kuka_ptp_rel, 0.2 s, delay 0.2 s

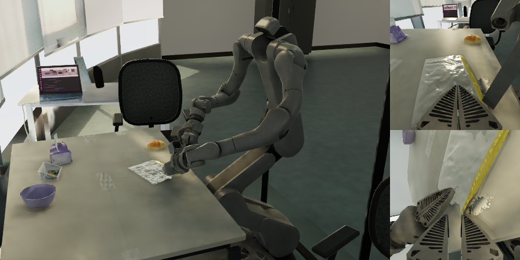R joints -76 -33 -32 -123 115 -7 -48, 446 62 32, 50 58 -64, -43 -48 -77, 30. L joints 42 45 45 -74 -23 -1 -60, 513 49 19, 11 -83 -55, -99 -12 -2, 0. Camera 976 1682 834, -33 -88 -34, -94 35 0

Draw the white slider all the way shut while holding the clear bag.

R: PTP_REL {A1 -0.09, A2 -2.32, A3 -0.79, A4 -1.76, A5 1.04, A6 1.92, A7 0.23}
R: GRIP(29.3)
